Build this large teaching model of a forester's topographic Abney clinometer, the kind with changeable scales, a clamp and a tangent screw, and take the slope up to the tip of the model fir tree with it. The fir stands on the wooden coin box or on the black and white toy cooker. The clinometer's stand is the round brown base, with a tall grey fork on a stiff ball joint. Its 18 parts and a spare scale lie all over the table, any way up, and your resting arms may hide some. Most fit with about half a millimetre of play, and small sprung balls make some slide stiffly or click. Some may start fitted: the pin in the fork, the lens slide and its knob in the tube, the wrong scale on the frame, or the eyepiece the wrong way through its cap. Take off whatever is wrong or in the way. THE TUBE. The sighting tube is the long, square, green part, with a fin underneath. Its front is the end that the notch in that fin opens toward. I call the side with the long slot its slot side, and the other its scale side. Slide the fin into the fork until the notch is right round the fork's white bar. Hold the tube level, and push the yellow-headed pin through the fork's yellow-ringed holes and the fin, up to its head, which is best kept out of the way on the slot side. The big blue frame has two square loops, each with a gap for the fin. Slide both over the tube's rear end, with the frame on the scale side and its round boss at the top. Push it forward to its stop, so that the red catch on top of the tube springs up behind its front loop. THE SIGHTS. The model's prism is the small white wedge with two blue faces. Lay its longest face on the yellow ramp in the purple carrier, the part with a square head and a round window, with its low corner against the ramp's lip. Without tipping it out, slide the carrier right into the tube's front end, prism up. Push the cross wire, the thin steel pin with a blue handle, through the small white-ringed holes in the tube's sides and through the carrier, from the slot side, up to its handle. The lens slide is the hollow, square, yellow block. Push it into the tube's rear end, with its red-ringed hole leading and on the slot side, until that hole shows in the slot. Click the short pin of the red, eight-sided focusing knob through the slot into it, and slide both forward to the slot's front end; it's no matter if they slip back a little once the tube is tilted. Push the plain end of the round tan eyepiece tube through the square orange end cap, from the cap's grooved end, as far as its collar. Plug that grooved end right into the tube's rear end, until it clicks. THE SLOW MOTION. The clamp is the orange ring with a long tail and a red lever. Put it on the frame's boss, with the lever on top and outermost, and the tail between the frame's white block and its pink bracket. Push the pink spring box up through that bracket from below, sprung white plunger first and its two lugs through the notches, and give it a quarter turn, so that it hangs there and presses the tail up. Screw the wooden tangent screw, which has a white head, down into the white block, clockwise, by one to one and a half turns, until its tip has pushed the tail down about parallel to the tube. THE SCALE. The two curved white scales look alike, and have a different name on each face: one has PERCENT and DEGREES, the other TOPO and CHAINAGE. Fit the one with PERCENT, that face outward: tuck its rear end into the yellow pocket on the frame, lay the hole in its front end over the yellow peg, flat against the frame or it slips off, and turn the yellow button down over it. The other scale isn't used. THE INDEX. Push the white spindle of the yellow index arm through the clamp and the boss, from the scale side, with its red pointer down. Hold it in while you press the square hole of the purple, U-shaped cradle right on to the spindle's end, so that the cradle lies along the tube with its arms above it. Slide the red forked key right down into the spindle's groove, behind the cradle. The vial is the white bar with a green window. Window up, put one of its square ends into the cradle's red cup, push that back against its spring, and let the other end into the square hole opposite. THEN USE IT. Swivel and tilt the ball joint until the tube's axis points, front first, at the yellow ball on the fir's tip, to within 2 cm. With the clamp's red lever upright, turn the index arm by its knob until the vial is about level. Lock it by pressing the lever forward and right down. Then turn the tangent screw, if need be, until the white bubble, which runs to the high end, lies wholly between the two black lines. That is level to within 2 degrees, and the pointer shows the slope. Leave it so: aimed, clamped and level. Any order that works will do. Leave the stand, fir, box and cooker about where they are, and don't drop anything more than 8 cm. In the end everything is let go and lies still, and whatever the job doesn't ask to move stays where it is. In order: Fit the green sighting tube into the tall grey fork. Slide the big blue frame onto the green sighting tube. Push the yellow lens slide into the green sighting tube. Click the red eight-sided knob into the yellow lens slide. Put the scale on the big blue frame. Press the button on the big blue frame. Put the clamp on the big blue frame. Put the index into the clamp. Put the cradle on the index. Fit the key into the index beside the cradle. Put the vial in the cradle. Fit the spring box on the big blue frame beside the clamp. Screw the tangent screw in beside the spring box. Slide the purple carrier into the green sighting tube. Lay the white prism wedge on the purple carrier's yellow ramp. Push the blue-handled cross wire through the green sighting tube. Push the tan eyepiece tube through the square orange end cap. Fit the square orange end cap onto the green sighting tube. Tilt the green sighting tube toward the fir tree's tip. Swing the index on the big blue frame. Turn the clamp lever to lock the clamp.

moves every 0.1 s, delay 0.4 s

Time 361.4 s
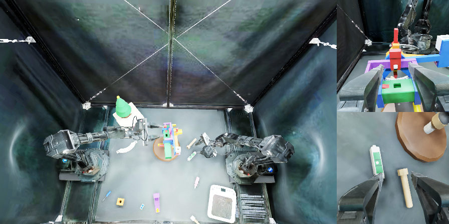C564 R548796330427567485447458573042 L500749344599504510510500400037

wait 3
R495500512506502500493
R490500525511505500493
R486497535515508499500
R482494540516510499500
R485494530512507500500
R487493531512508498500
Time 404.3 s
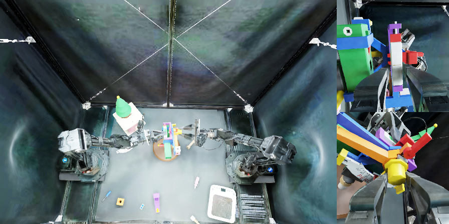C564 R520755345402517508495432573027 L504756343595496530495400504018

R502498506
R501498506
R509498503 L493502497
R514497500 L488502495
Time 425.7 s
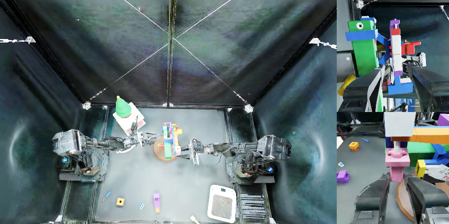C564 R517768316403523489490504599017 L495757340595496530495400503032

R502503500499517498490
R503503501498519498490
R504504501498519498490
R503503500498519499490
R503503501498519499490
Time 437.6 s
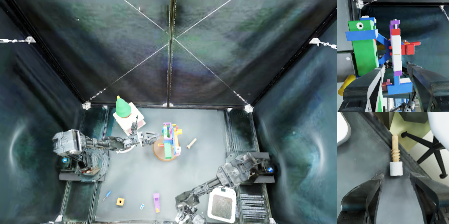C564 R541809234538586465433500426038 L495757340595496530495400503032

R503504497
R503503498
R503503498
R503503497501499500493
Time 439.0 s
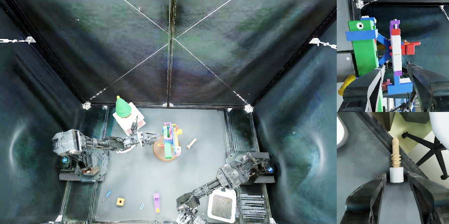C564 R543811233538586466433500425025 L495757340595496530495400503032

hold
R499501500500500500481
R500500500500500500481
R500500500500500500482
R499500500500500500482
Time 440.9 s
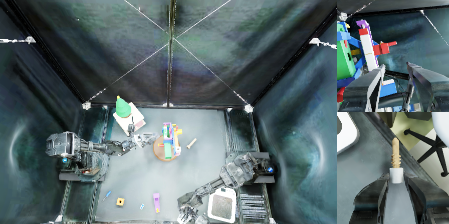C564 R543802238534590473435501424019 L492741335589478540482402488032

R498462537511499515490 L532483490498485496500
R499468532509500513490 L528491490497486498500
R499469532509500513490 L525497487496487500500
R499468533509501513490 L523502484495487502500
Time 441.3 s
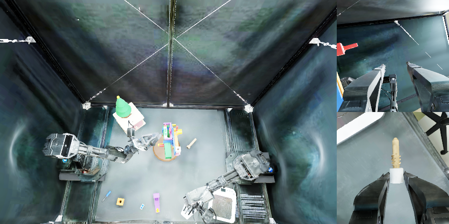C564 R541787252515598489438500421019 L498724331577463552468407480032

R499469532509501512490 L521505481494488503500
R499470532509502513490 L519509477494488505500
R498470533509502513490 L517514473493489506500
R498471531508502513490 L515513473493490506500
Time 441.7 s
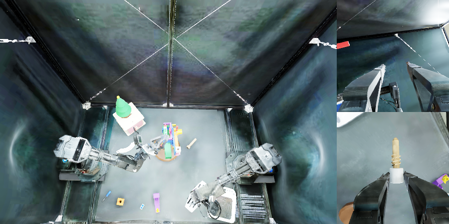C564 R540777263499600500439499421019 L507723328566465566473406478032

R494472531509502513490 L513517471493491508500
R491472531510501513490 L511520469492492510500
R490474528510501512490 L509519469493493509500
R488473530510502512490 L506519468493495509500
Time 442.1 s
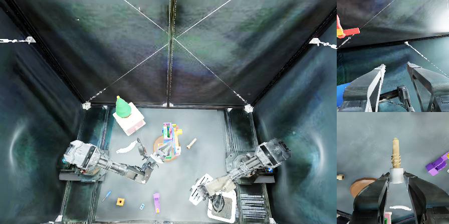C564 R540767273484598510438498421019 L512728321558476578484403482032

R487471531510502513490 L504519469494495509500
R488473528509502512490 L504515472495497507500
R488471528510502512490 L503512475495498506500
R488468529511501513490 L502510479496499506500
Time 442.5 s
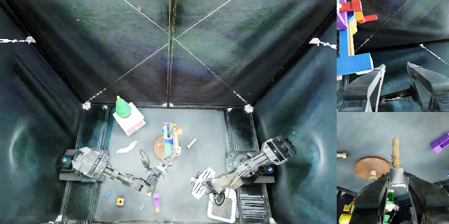C564 R537758282470593521438498421019 L515736311551489585498401489032

R489469527510502513490 L501507482497499505500
R490468527510502513490 L501503487498500502500
R491466528510502513490 L501498492
R493467526510502512490 L501496496
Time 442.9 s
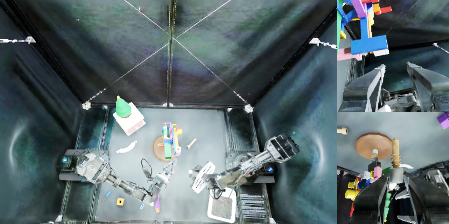C564 R532749290457585531439498421019 L515743303548499588509401495032

R494466527510503512490 L502495496
R494464528511503513490 L502495496
R494465527510503512490 L501497497
R490469530510503512490 L501497498
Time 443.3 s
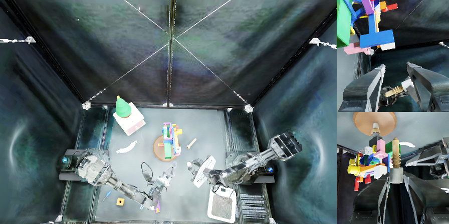C564 R529738298445574540439497421019 L515745301547502588512401496032

R486474531510503511490 L501499498
R488479527508502509490
R487493521505502505490 L500498499
R487502518503501503490
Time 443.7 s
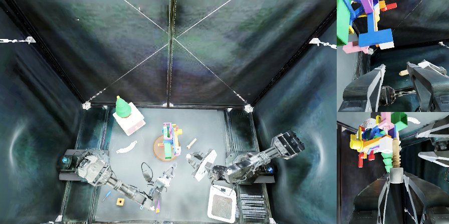C564 R527728306436561548438497422019 L515744301547502588511401496032

R487506516
R488508514
R491506510
R493506509
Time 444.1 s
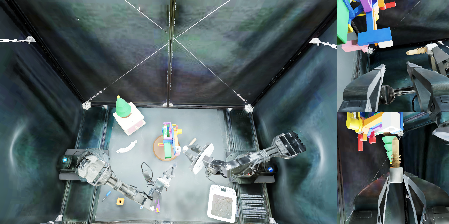C564 R522724313432553552437496422019 L516744300548502588511401496032

R494506508
R495506508
R495507509
R495507509
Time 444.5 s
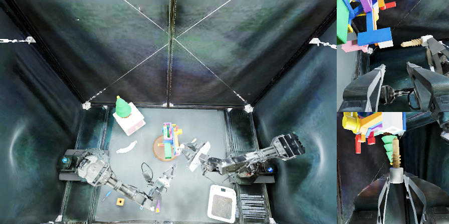C564 R520726315432552552438496422019 L516744300548502588511401496032

R496505508
R496503506
R497501505
R498500505
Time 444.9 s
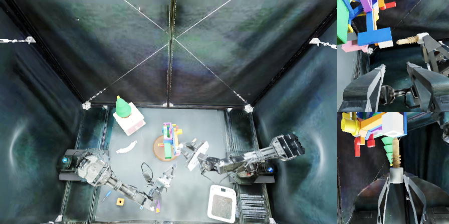C564 R518729316432552552438496422019 L516744300548502588511401496032

R498499505
R498499505
R499500504
R499499502
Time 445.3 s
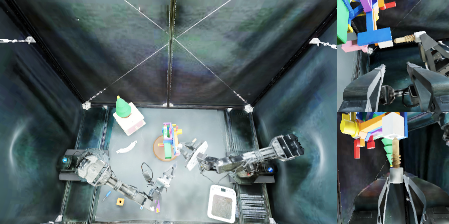C564 R518729316432552552438496422019 L516744300548502588511401496032

hold
R500498501
hold
hold
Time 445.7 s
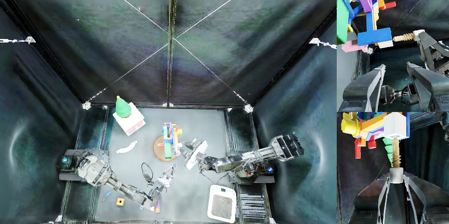C564 R517730318433552553437497423019 L516744300548502588511401496032

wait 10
R500502501499500499490
R498502501
R499503501
R499505501
R500505499
R500506500
R501508501
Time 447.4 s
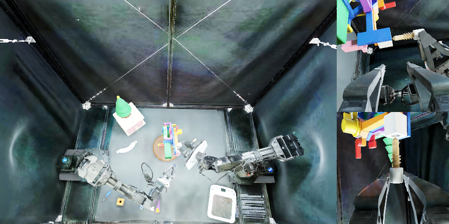C564 R517730318433552553436496423019 L516744300548502588511401496032

R500509500
R501511500
R501513500
R501515500
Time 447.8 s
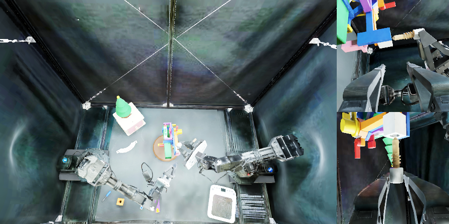C564 R517730318432552553437496423019 L516744300548502588511401496032

R502515500
R502516500
R501516499
R502514500
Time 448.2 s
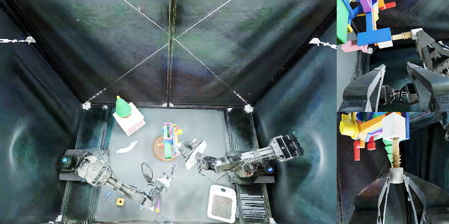C564 R517731318432552553437495423019 L516744300548502588511401496032

R503517500
R502519500499500497490
R503519500499501497490
R503517501500501496490
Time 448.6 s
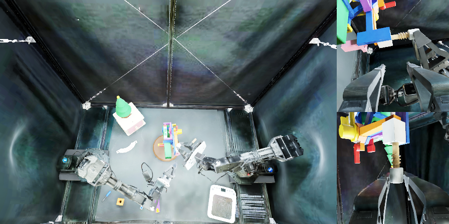C564 R516733318431550553437495423019 L516744300548502588511401496032

R503517501500501496490
R503518501500500496490
R503517500499500496490
R504517501499501495490
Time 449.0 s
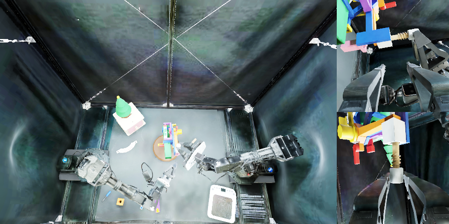C564 R516733317431549552437494423019 L516744300548502588511401496032

R504517501499501495490
R504517501499501495490
R503517500499501495490
R503517500499501495490
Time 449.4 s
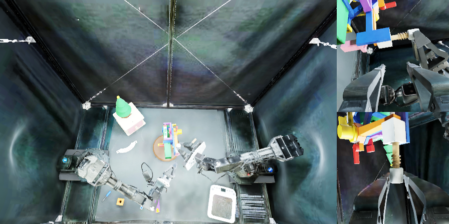C564 R516733318430549553437494422019 L516744300548502588511401496032

R504517500499501496490
R503517500499500496490
R503517500499500495490
R503517500499500495490
R504518501499501495490
R504517501499501496490
R503512500499501495490
R503507500500501494490
R502501499500501495490
R501497498500501496490
R501498498
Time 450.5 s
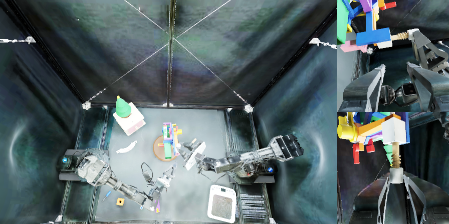C564 R516733318431549553437494422019 L516744300548502588511401496032

R502499499
R500498499
R499496498
R499495498
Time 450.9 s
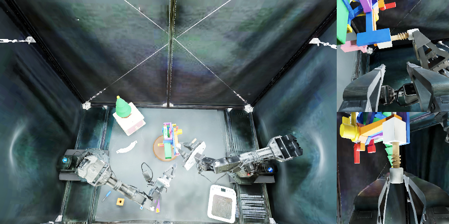C564 R517733318434553554436498423019 L516744300548502588511401496032

R499496497
R499496498
R499496498
R499497498
R499497498
R500498499
R500498499
R500498499
R500498499
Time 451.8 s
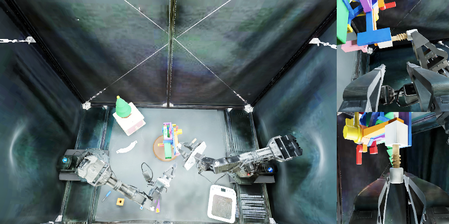C564 R517733318435553554435499424019 L516744300548502588511401496032

R500498499
R500498499
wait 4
R500501500
R500502500500499502490
R500504500
R502506501499500502490
R503513503
R502516504
R502518504500501497490
R503519504500501497490
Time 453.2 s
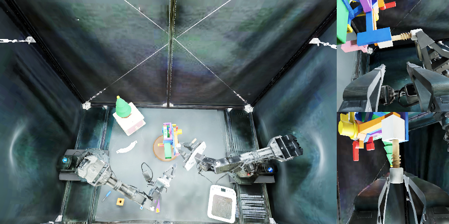C564 R516731317431550553437496422019 L516744300548502588511401496032

R503520504500501497490
R503521504500502497490
R503519504499502496490
R503518504499502496490
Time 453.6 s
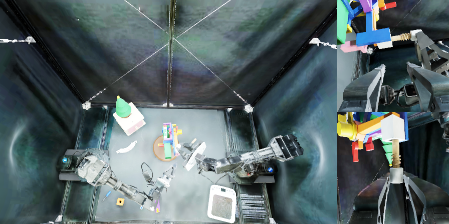C564 R516732317430549552438495422019 L516744300548502588511401496032

R503517504499502496490
R503517504500502496490
R503517503499502496490
R502517503499502496490
